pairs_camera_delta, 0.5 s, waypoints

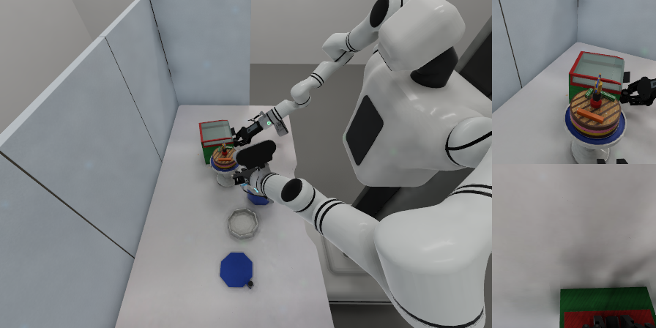R -46 -94 957, -80 50 34, 21 75 -62, 23. L -17 27 697, -37 -11 92, 87 -38 31, 16. Camera 730, 0 -64 -77

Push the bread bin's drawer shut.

R: position x=-3 y=-2 z=-3 rotation rx=+0.0 ry=-0.4 rz=+0.3 grip=+1 | L: position x=+0 y=+0 z=+0 grip=-1
